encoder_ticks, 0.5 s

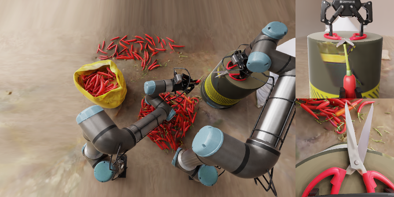R joints 61 -77 69 -81 -90 46, 574 -463 368, 0 0 -100, 96 27 0, 88. L joints 43 -62 100 -201 -119 -172, 523 -250 323, 22 -94 -26, -97 -23 1, 15. Camera 144 -4 1131, 32 6 -94, 2 -100 -6
2744,1170,2830,1121,1022,2569,88,2536,1342,3189,-237,695,95,15

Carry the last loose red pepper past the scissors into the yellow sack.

2744,1170,2830,1121,1022,2569,88,2510,1392,3098,-202,717,93,0
